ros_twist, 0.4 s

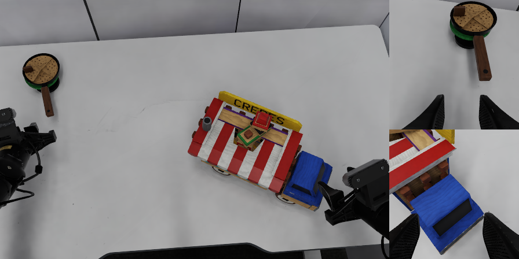R 226 -293 204, 69 28 -67, 38 -93 0, 56. L 403 331 123, 74 12 -66, 20 -98 4, 30. Camera 24 -13 940, 40 -2 -92, -6 -100 0

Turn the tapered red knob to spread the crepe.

right_twist: {linear: {x: 0.000, y: 0.000, z: 0.000}, angular: {x: 0.00, y: 0.00, z: 0.00}}
right_gripper: {position: 0.057}
left_twist: {linear: {x: -0.141, y: 0.016, z: 0.087}, angular: {x: -0.05, y: 0.06, z: -0.41}}
left_gripper: {position: 0.031}
